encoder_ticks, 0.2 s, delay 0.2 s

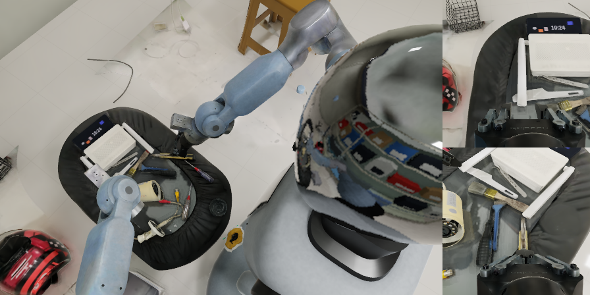R joints 8 45 -77 101 94 -24 31, 487 -92 22, 42 27 -86, 54 -84 0, 0. L joints 12 -51 42 -97 -102 30 -57, 557 120 61, 53 -7 -85, -13 -99 0, 40. Camera 78 179 1030, 25 -35 -90, -81 -58 0
2137,2558,1174,3193,3119,1779,2400,0,2183,1468,2527,948,889,2386,1394,40

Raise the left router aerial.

2136,2562,1173,3188,3118,1781,2399,0,2183,1468,2527,948,889,2386,1394,38
